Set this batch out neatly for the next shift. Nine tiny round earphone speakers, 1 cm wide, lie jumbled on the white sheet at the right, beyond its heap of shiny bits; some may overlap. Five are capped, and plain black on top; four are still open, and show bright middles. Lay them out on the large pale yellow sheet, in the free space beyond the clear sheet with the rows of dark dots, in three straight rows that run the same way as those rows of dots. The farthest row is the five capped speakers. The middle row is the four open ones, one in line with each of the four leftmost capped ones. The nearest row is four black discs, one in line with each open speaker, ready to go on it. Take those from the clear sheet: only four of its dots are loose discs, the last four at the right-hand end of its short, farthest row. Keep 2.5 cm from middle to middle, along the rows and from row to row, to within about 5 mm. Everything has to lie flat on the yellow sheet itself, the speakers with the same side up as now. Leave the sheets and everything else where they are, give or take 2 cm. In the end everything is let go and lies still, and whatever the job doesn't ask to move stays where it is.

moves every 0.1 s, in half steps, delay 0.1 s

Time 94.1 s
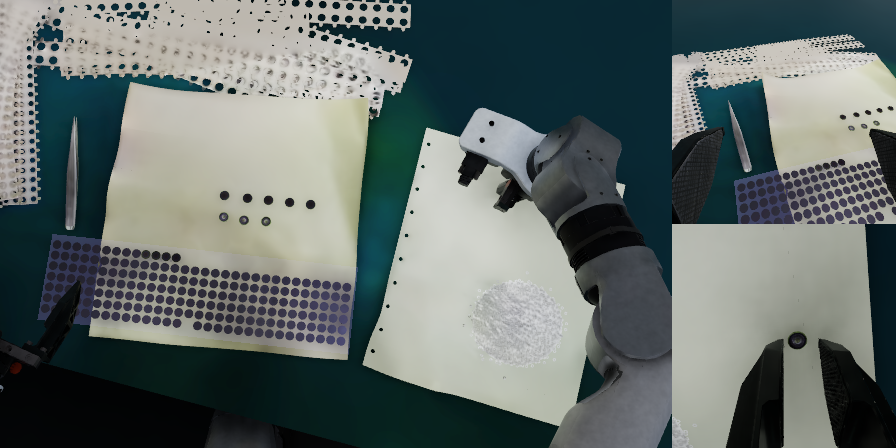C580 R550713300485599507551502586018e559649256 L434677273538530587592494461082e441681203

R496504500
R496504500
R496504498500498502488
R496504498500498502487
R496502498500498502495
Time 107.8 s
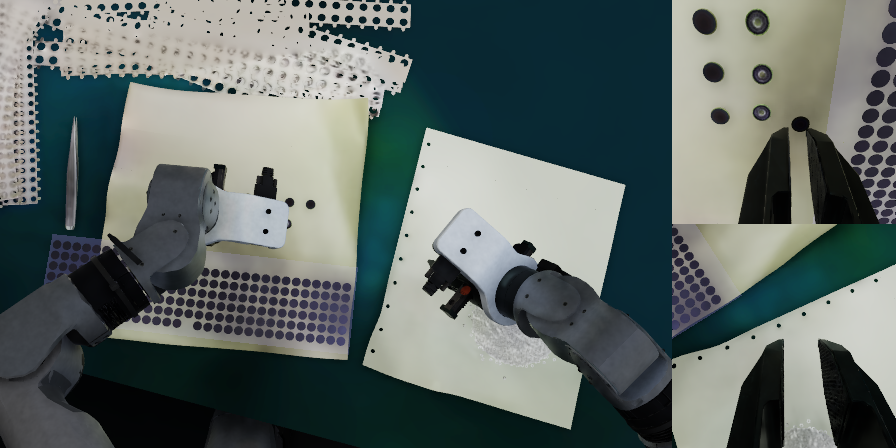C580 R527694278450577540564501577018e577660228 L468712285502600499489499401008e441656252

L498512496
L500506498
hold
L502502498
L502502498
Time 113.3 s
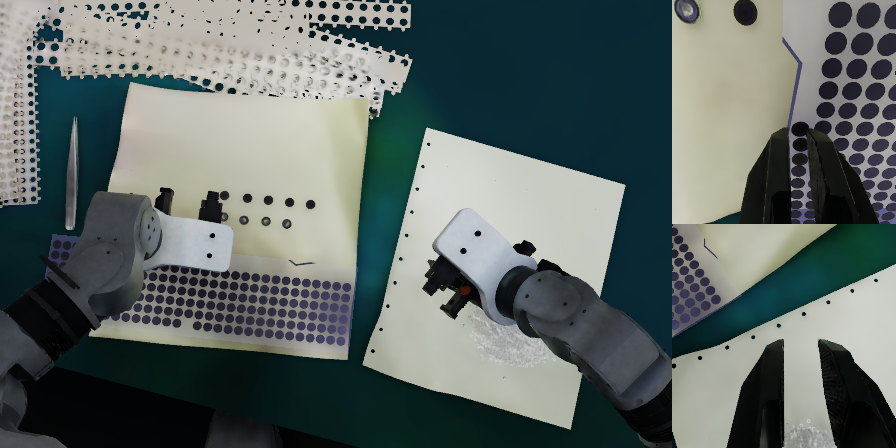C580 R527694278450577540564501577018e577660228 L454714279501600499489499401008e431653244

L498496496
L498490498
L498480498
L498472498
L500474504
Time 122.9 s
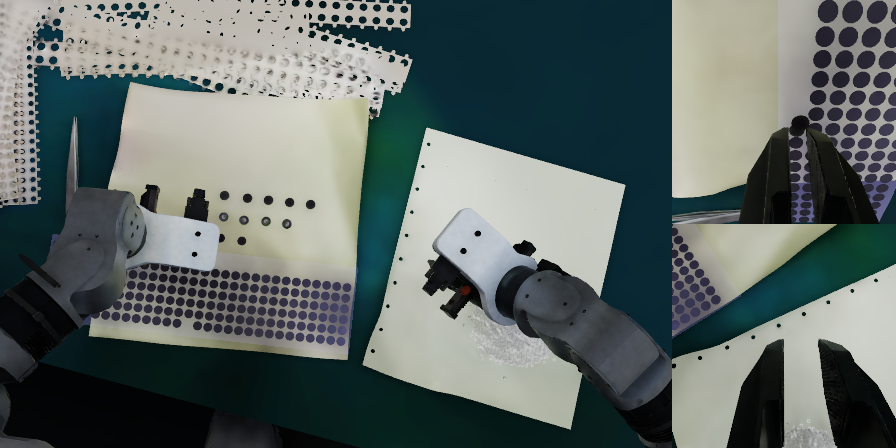C580 R527694278450577540564501577018e577660228 L451710279501600498489498401008e430649244

L573496508
L597502508
L603508510
L597512512
L573516512502496506500
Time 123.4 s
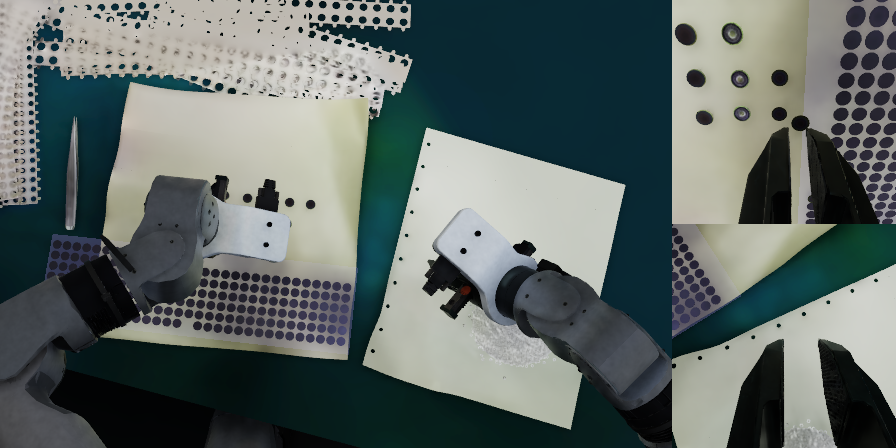C580 R527694278450577540564501577018e577660228 L472710281503600498487498401008e440653253

L551518511502496506500
L521520509
L506520508
L496514506
L500508502
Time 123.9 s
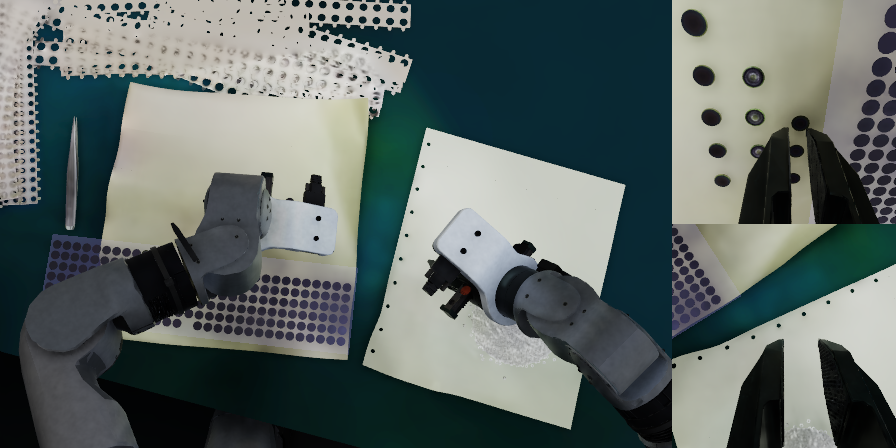C580 R527694278450577540564501577018e577660228 L480714283501600497491497400008e449656257

L502504500
hold
hold
hold
hold
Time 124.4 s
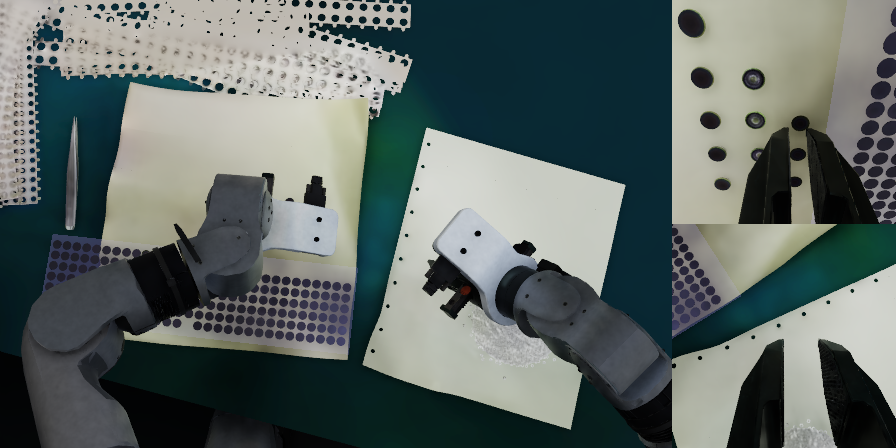C580 R527694278450577540564501577018e577660228 L480714283501600498490498401008e449657257

hold
hold
hold
L500500500500500500508
L500500500500500500508
L500500500500500500506
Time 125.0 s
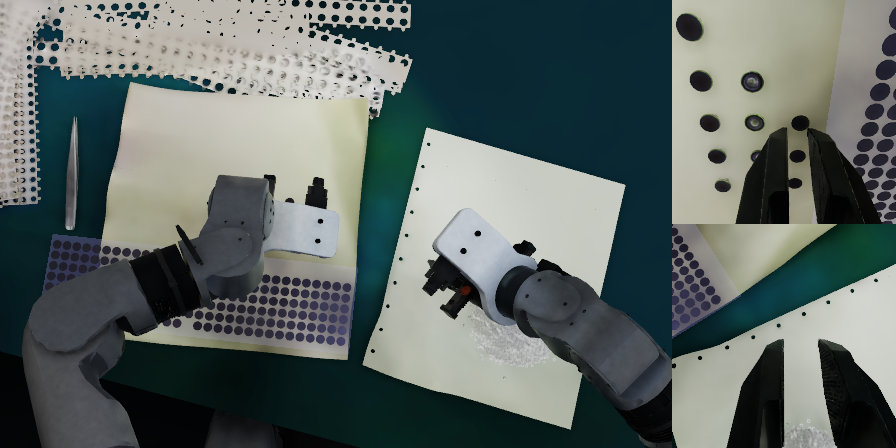C580 R527694278450577540564501577018e577660228 L481714283501600498489498401012e449657257

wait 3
L500494500
L500486500
L486480501
L470480500
L446482495
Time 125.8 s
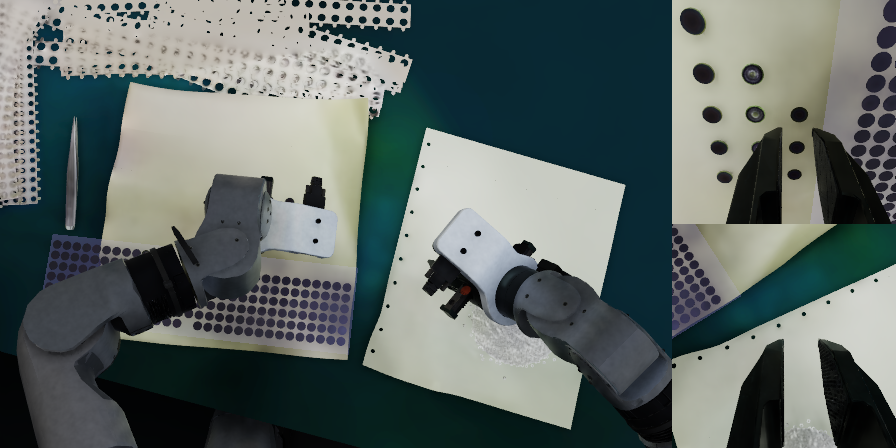C580 R527694278450577540564501577018e577660228 L479713283500600499489499401015e447655256

L431484492
L417488487
L413490485498502496500
L415494487498502494500
L421496491500504494500
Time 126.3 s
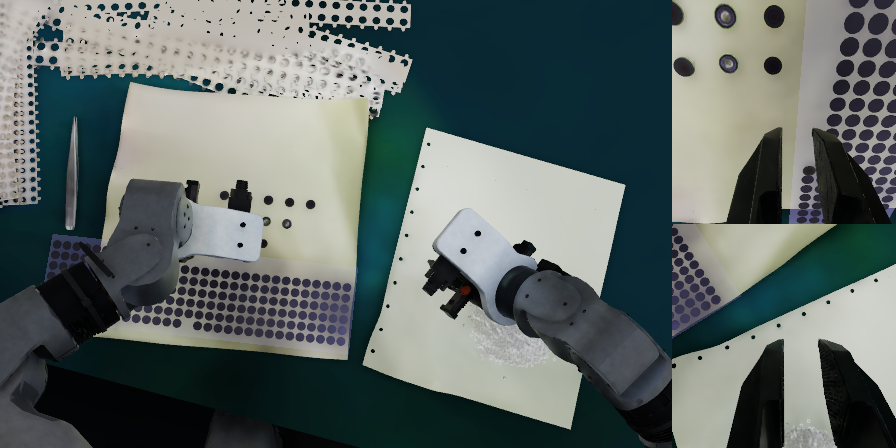C580 R527694278450577540564501577018e577660228 L459710281498600498491498400015e435651249

L444502493500504494500
L460506498
L482512499
L492514500
L496508500
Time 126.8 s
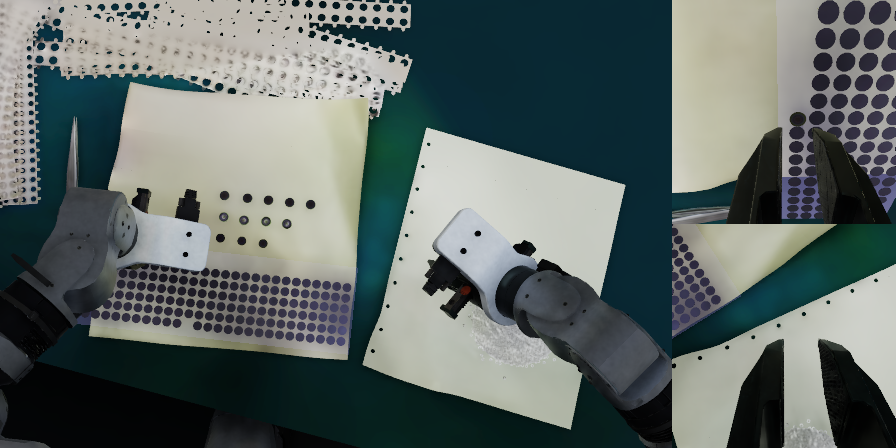C580 R527694278450577540564501577018e577660228 L448712279500600498488498401015e429649243

hold
hold
hold
L498502500
L498502500
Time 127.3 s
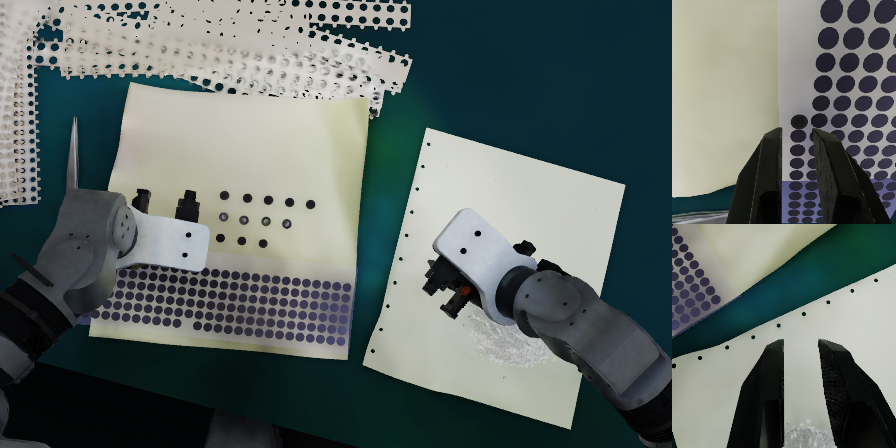C580 R527694278450577540564501577018e577660228 L448713279500600499488499401015e429650243

L498504500
L500506500
L500506500
L500508502
L500506500
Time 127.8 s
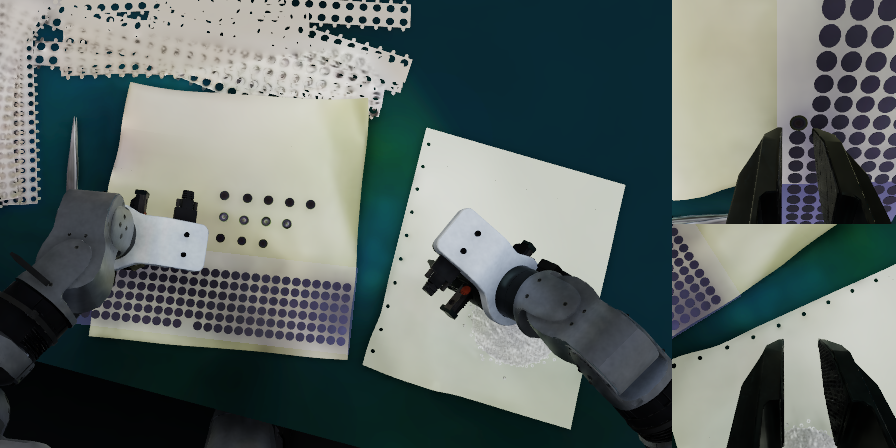C580 R527694278450577540564501577018e577660228 L448714279501600498489498401015e429650243

L500504500
L500504500
L500504500
L500504500500500500490
L500504500500500500490
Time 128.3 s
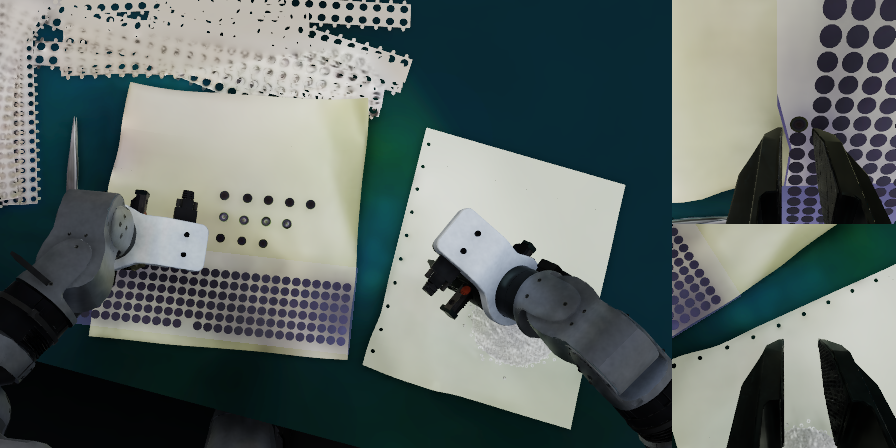C580 R527694278450577540564501577018e577660228 L448714280501600498489498401013e429650243

L500504498
L500504498
L500504498
hold
L502496498
L500490498
L500482498
L500472498
L500476502
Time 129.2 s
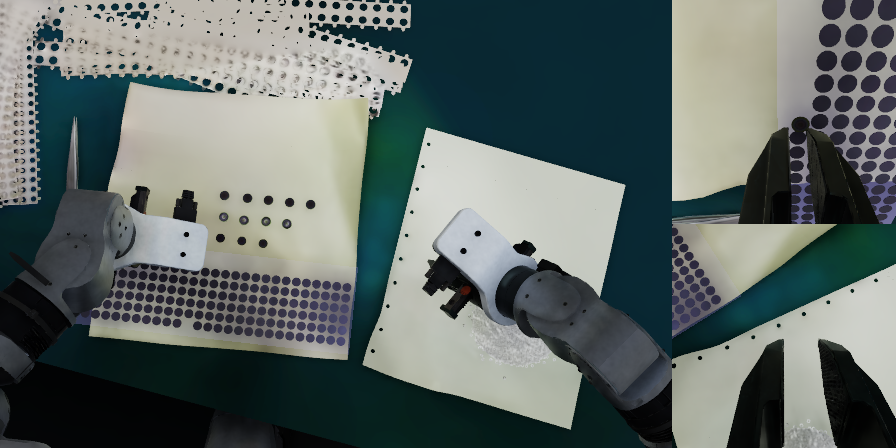C580 R527694278450577540564501577018e577660228 L448713279501600498488498401008e429650243

L502484504
L502490506
L502490506
L502490506
L502490506
L502492504
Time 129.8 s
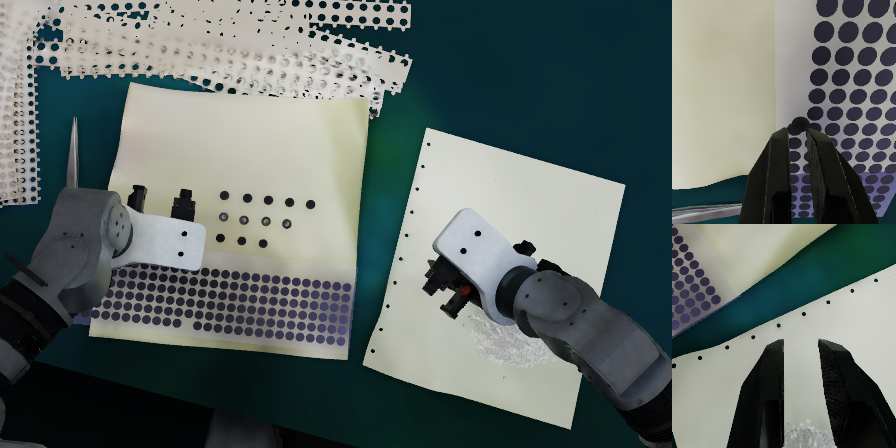C580 R527694278450577540564501577018e577660228 L448711279501600498488498401008e429649242

L500494502
hold
hold
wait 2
L516496501
L532492502
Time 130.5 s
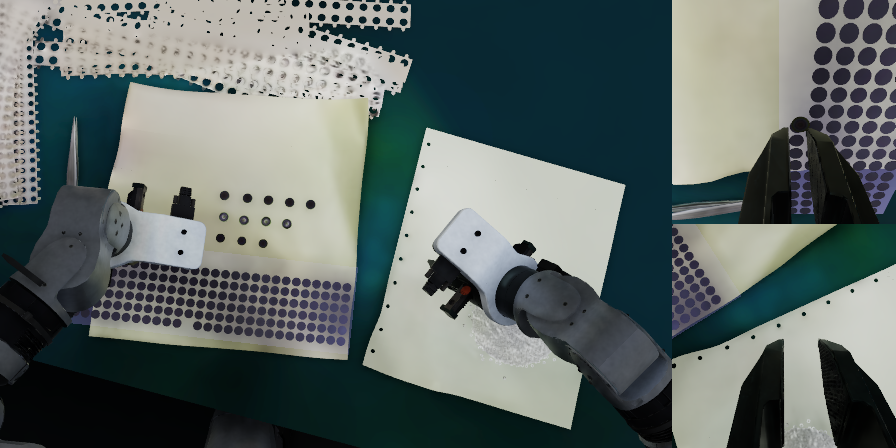C580 R527694278450577540564501577018e577660228 L448710280501600498489499401008e429649243

L566496504
L588500505
L607506506
L609508508500496506500
L605510508500496506500
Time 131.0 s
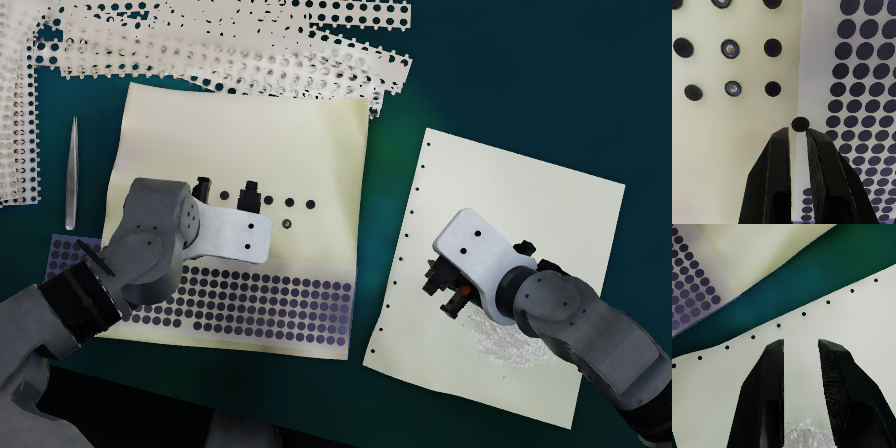C580 R527694278450577540564501577018e577660228 L468710281504600498487498401008e437652251

L593512510502494506500
L565516510502494506500
L545516509502496506500
L517518509504498506500
L504518508
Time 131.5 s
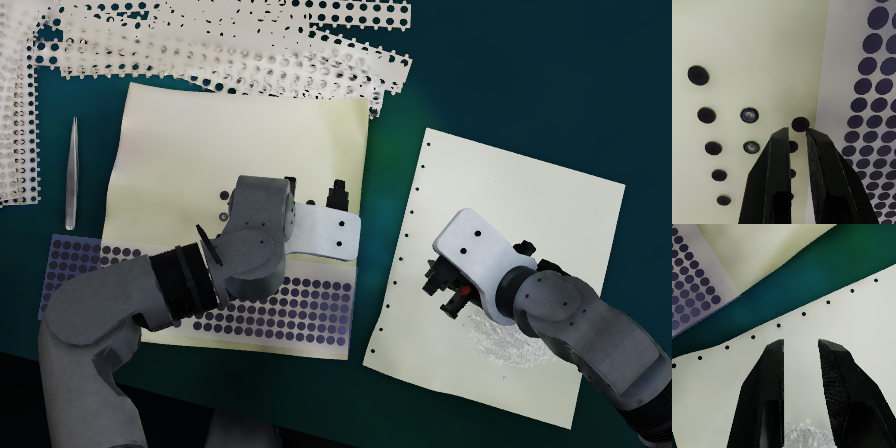C580 R527694278450577540564501577018e577660228 L487712281502600496489496401008e453656259

L498514506
L500508504
L500504504
L500504504
L500504504
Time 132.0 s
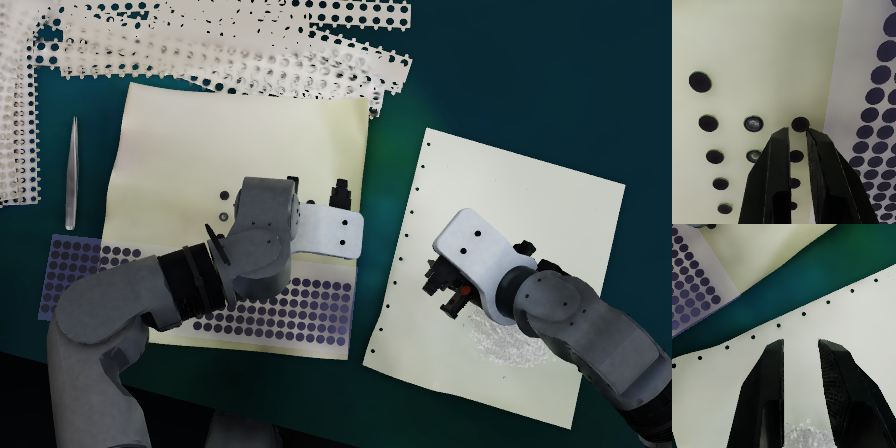C580 R527694278450577540564501577018e577660228 L487714282501600497490497401008e454657259

hold
hold
hold
hold
hold
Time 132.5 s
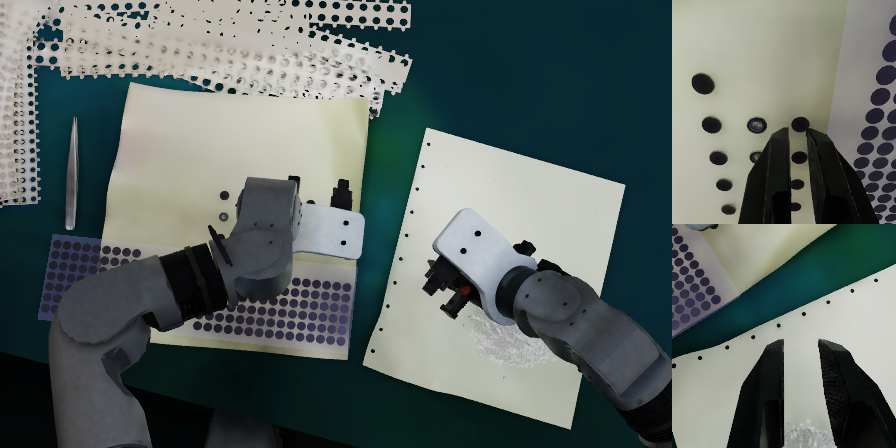C580 R527694278450577540564501577018e577660228 L487714282500600498489498401008e455658259

L500500498500500500508
L500500498500500500508
L500500498500500500506
hold
hold
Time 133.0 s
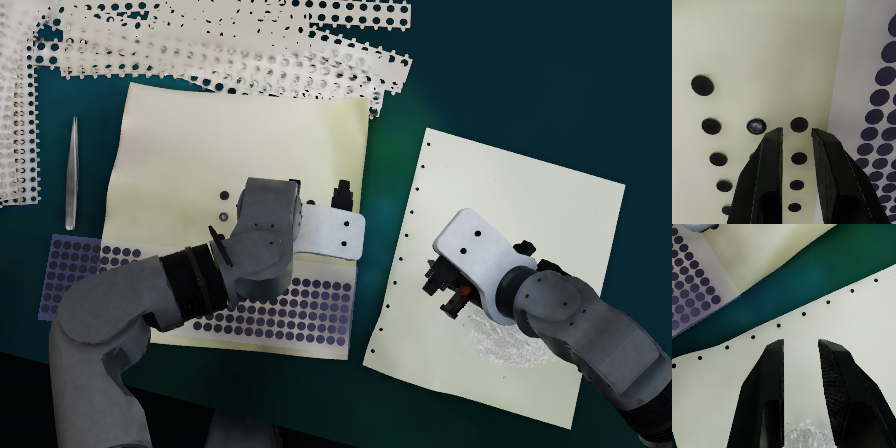C580 R527694278450577540564501577018e577660228 L487714282501600498489499401015e454657259

hold
L500492500
L500486500
L486468501500496496500
L472452500500492492500
L448442499501484482500
L434440496500480474500
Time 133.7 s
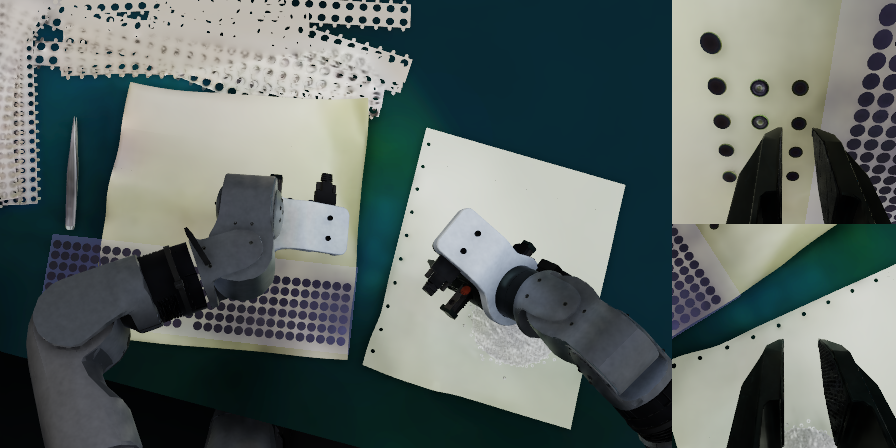C580 R527694278450577540564501577018e577660228 L482709283502600499493500400015e449655257

L412440495502476468500
L405440494504476462500
L402442498508474459500
L404442504510474459500
L412450509510476461500
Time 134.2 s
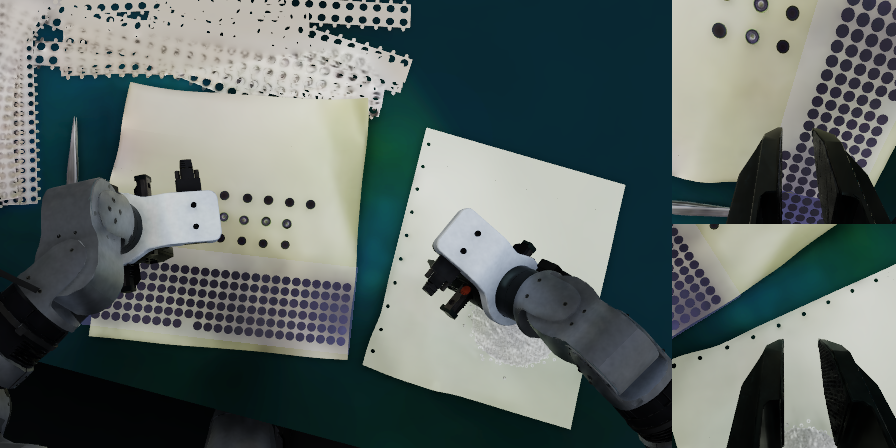C580 R527694278450577540564501577018e577660228 L456700280522598502517499401015e428649241

L417460513510476463500
L439482512510482471500
L455498513509486477500
L479498509507494488500
L490494509506496494500
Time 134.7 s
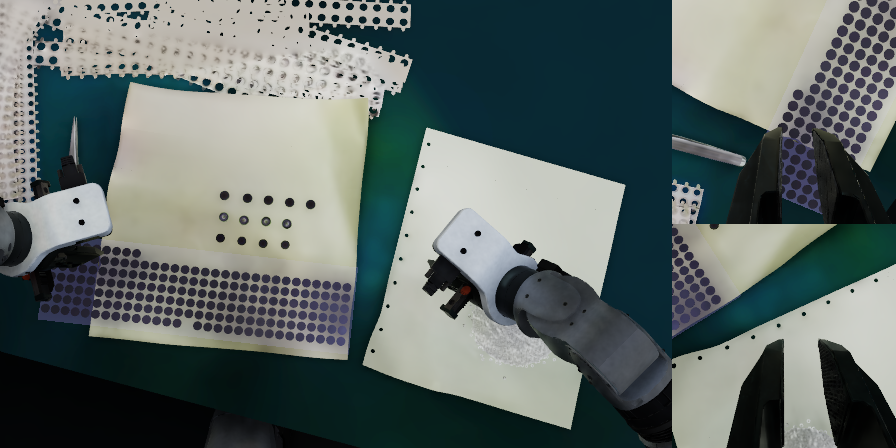C580 R527694278450577540564501577018e577660228 L441697280539592510530497405015e422646231

L500490506
L500492504
L500492504
L500490504
L498494502
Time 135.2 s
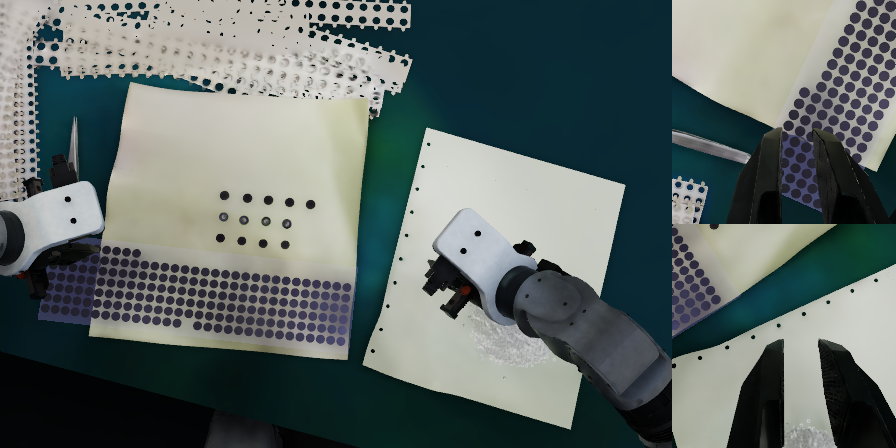C580 R527694278450577540564501577018e577660228 L440697281540591512531499405015e422646231

L498496502
hold
hold
hold
hold
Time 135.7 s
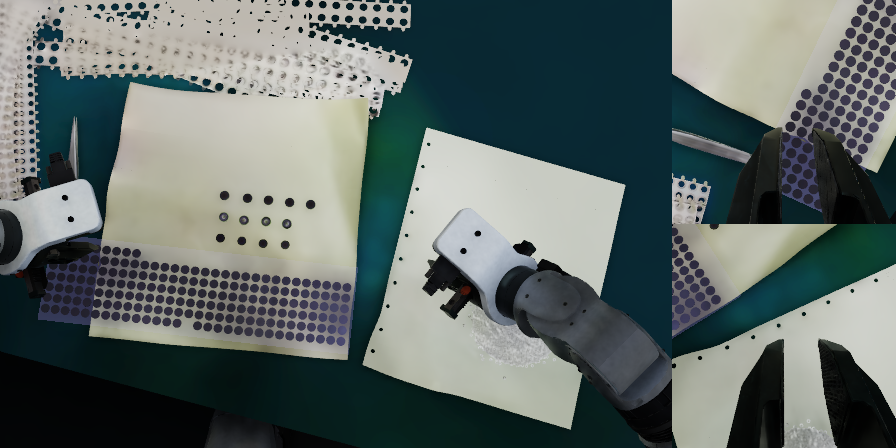C580 R527694278450577540564501577018e577660228 L440696281541590513531499405015e422646231

hold
hold
hold
hold
hold
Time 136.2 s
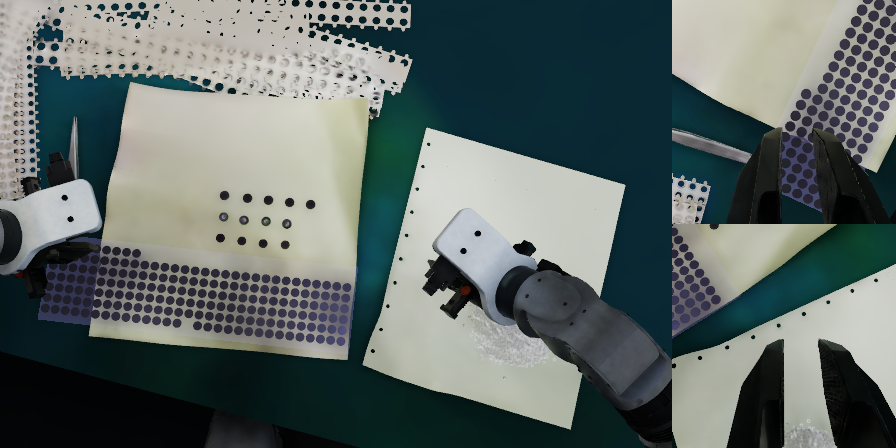C580 R527694278450577540564501577018e577660228 L440696281541590512532499405015e422646231

hold
hold
hold
hold
hold
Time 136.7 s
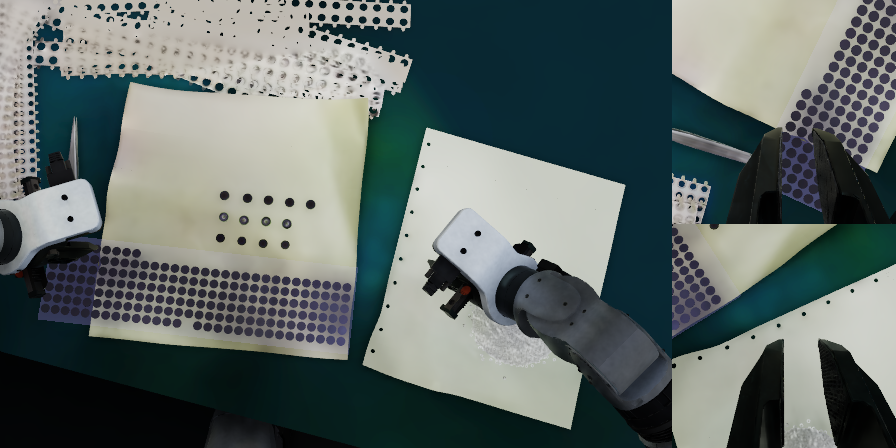C580 R527694278450577540564501577018e577660228 L440696281541590513532499405015e422646231

done
